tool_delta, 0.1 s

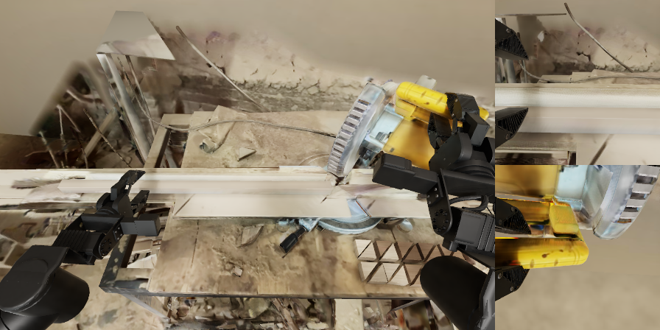R 368 266 367, 29 -4 96, -2 -100 -4, 38. L -303 562 406, 10 40 91, 0 92 -40, 61. Camera 749, 0 77 64, 100 0 0

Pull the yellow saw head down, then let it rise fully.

R485514527510500505483 L500500500500500500501
